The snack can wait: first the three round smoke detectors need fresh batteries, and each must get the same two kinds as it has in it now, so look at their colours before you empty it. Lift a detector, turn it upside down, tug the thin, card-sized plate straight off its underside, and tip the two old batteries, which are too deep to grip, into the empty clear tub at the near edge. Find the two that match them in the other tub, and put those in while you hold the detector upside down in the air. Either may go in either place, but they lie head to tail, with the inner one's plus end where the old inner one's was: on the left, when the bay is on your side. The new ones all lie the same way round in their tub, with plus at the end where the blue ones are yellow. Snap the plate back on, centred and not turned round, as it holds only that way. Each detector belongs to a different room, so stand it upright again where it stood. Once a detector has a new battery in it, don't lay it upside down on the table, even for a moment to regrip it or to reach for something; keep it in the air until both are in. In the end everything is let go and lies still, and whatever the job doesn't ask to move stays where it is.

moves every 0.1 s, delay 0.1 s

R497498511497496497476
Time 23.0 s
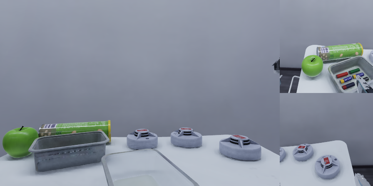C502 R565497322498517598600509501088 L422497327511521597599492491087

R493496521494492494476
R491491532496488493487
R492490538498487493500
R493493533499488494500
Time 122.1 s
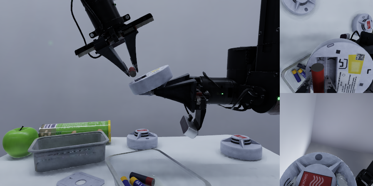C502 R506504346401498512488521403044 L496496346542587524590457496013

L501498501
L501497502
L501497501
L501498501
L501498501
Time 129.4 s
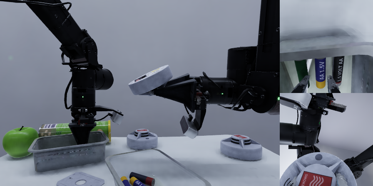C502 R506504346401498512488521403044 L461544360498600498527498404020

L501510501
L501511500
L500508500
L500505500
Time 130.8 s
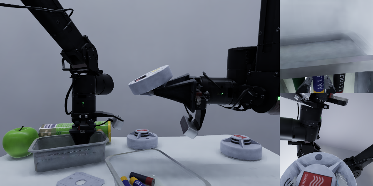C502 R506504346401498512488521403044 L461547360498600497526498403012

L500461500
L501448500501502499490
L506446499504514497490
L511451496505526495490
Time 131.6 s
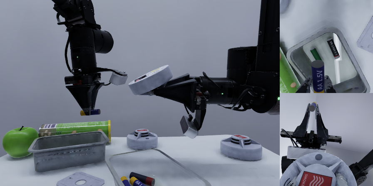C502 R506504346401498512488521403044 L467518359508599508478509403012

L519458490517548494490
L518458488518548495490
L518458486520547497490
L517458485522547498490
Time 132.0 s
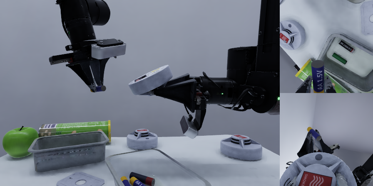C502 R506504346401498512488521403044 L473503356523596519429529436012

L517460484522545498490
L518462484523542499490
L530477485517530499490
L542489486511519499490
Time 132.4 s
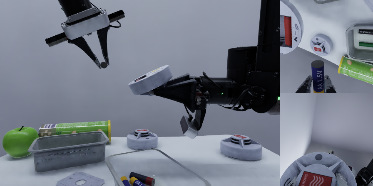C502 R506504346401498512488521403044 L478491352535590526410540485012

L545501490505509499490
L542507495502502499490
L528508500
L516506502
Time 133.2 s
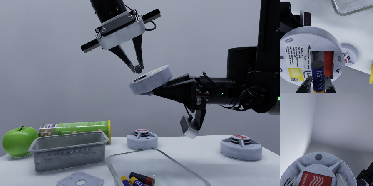C502 R506504346401498512488521403044 L497494347540587527409541504012

L501497500
L501497500
L501497500
L501497500
L500498500
L500498500
L500498500
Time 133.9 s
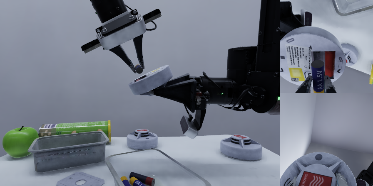C502 R506504346401498512488521403044 L498494347541587527409541504013

hold
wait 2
L502504502501500500490
L503507502502499499490
L503507502
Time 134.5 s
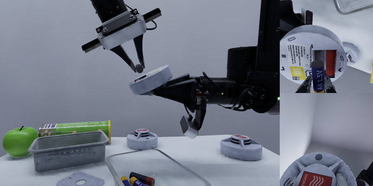C502 R506504346401498512488521403044 L498493347541587528409542504013

L503506502
L503506502
L502507501
L501507498
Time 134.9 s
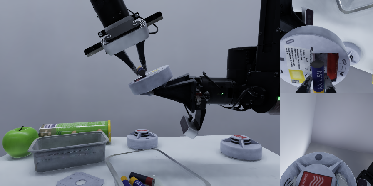C502 R506504346401498512488521403044 L499495348542586530410543504013

L501506496
L501505495497501501490
L501503496496502501490
L501503497493503501490
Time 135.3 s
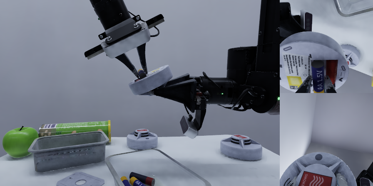C502 R506504346401498512488521403044 L499496347541586529409542504013

L500505497490505501490
L500505497492504500490
L500504496496503500490
L501503497498502500514
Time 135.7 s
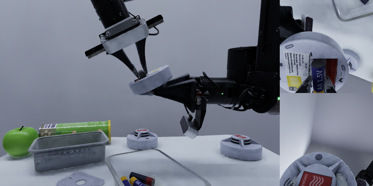C502 R506504346401498512488521403044 L499497347542588522409542503013

L501503497498502500507
L501503497
L501503497
L500502499
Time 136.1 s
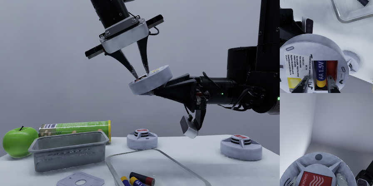C502 R506504346401498512488521403044 L500497346542588520409542503020

hold
hold
hold
hold
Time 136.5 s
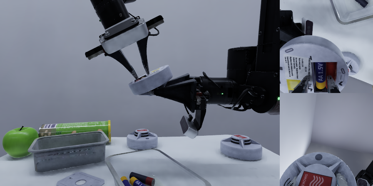C502 R506504346401498512488521403044 L500497346542589519409542503020

hold
L496493499
L492486497
L476481499501500500540
L462479503501500500540
L453492504497495501535
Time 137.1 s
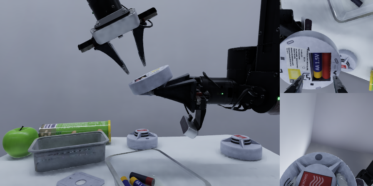C502 R506504346401498512488521403044 L496494346542589519409542504033

L453505501493492503516
L468528492486480506506
L482543485480470508500
L487552480479462512500
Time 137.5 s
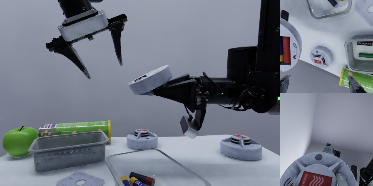C502 R506504346401498512488521403044 L479497346535593515409537483068

L484554479480458515500
L481552477483456517500
L479550476486456518500
L482548481492465515500
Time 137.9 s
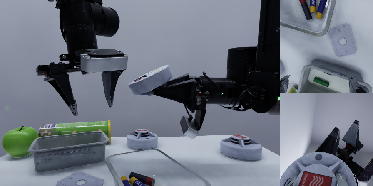C502 R506504346401498512488521403044 L474514338514599504422514439068

L486547487496475512500
L493538496499486506500
L497530500501494503500
L498516502
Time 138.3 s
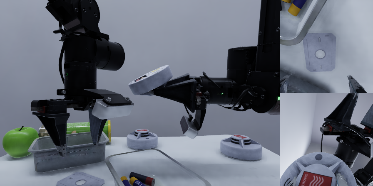C502 R506504346401498512488521403044 L469533331498600497446497416068

L498506502
L498501501
L497501500
L497501500
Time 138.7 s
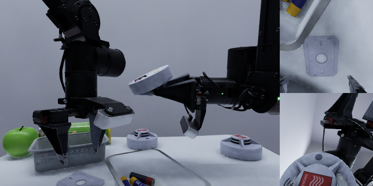C502 R506504346401498512488521403044 L469536332498600498447497416068

L497501500
L497501499
L498500499
hold
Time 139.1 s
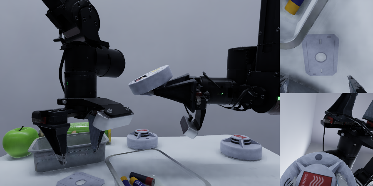C502 R506504346401498512488521403044 L469536332497600499447497415068

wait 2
L500506500
L501512500
L501518501
L501519501
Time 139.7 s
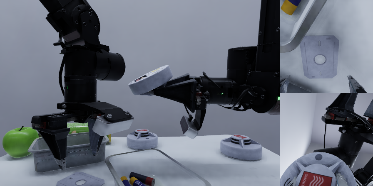C502 R506504346401498512488521403044 L469539332497600499447497415068

L501517501
L500514501
L500509501
L500507501
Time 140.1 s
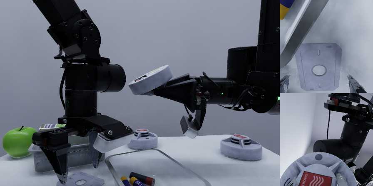C502 R506504346401498512488521403044 L469544331497600499447497415068

L500508501
L499509501
L499508501
L500507501
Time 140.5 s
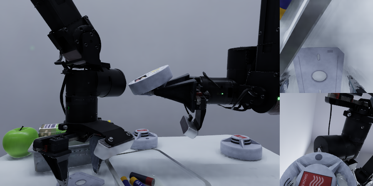C502 R506504346401498512488521403044 L469547332497600499447497415068

L500506500
L499504500
L499503500
L499502500
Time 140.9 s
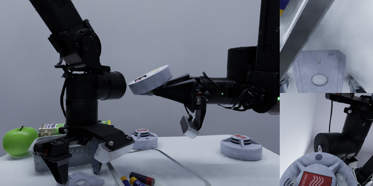C502 R506504346401498512488521403044 L469548332497600499447497415068

L499502500
L499502500500500499460
L499502500500500499460
L498502497498500501460
L498501497498500501460
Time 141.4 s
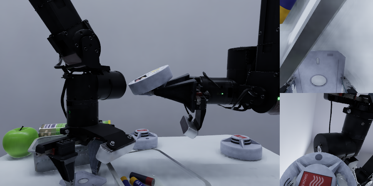C502 R506504346401498512488521403044 L470548333498600501447500415051

L498501497498500500460
L498501498499500500460
L499501498
L499501498
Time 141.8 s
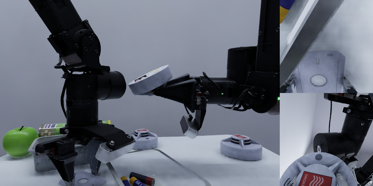C502 R506504346401498512488521403044 L469548332498600500447499415051

L499501498
L499501498
L499501498
L499501498
hold
L499501498
L499501498
L499501498
L499492498
L499483498
L501466500
L506450508503500498490
L502448509503500497490
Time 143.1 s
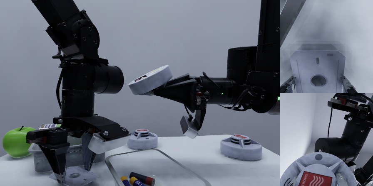C502 R506504346401498512488521403044 L467541330495600496447494415051

L495454505502500498490
L490458509503497495490
L489459515505494492490
L506455523506488487490
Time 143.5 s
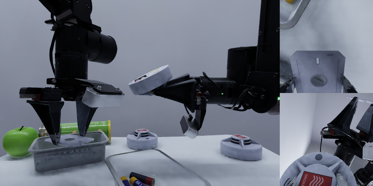C502 R506504346401498512488521403044 L464527331496600496449495414051

L525451527507484483490
L535445528507481479490
L535440527505479478490
L531438524504480478490
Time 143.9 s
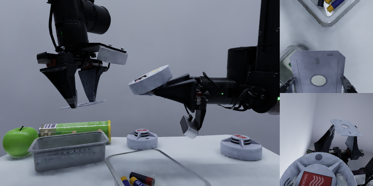C502 R506504346401498512488521403044 L471509339516599502469507405051

L528438520503481478490
L531447514503485481490
L536455510503488483490
L543475503502493489490
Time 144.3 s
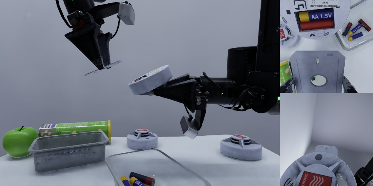C502 R506504346401498512488521403044 L481491345536593509493513401051

L548491499502496494490
L543502500503498496490
L536503505505498497490
L523501511506498496490
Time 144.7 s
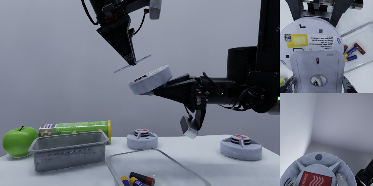C502 R506504346401498512488521403044 L496492341540592508496510401051

L515500512505498496490
L510496511505499496490
L509495510505499497490
L507492508505499497490
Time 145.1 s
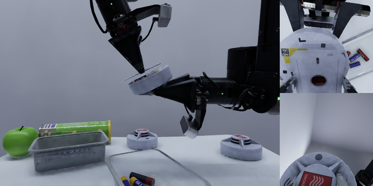C502 R506504346401498512488521403044 L499496342540591509497511401051

L507490508505499497490
L506489508505499497490
L506489508505499496490
L506489508505499496490
L506489508505499496490
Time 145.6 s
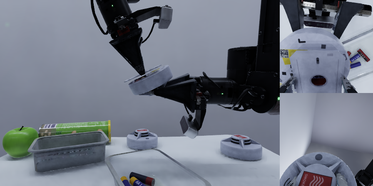C502 R506504346401498512488521403044 L500496343540591510498512401051

L505490506504499497490
L503492503503500498490
L502495502
L501498501
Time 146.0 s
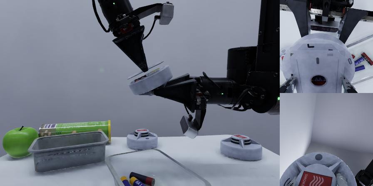C502 R506504346401498512488521403044 L501494344542590513499515401051

hold
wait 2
L500502500
L500503501499501500490
L500505500
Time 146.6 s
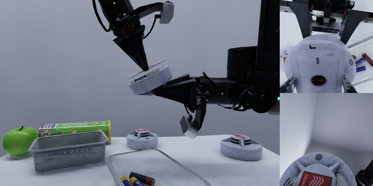C502 R506504346401498512488521403044 L501494345542589514499516401051

L501506500
L502508499
L502509499
L503511499
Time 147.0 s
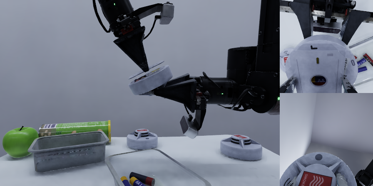C502 R506504346401498512488521403044 L501494345543589514498516401051

L504513499
L504514498
L504514498
R499498500 L503512498
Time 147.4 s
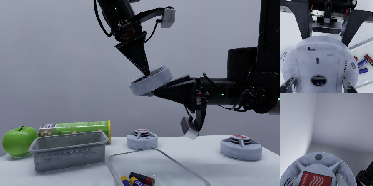C502 R506505346401498513487520403044 L502496345543589514498516401051

R499497500 L502510498
R499498499 L502508498
R499498499 L501506498
R499498499 L500503498
R499498499 L499501498
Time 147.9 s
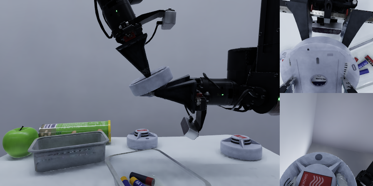C502 R506505346401498513487520403044 L502497345543589514498516401051

L499498499
hold
hold
hold
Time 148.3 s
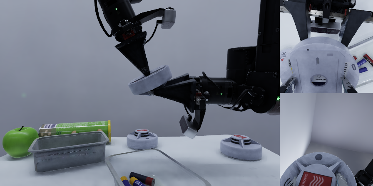C502 R505504346401497512488521403044 L502496345542590513497515401051

hold
hold
hold
hold
hold
